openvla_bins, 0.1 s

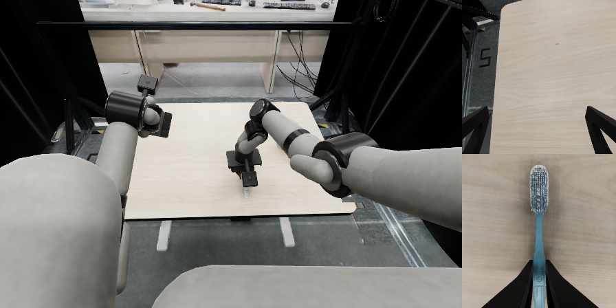R 37 72 761, -1 70 72, -99 9 -10, 11. L -239 -90 655, -19 -4 98, 96 19 19, 89. Base. Camera 609, 1 -70 -72

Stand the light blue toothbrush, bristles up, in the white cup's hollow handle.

125 128 127 129 126 130 0 128 127 127 128 128 128 253 128 128 128
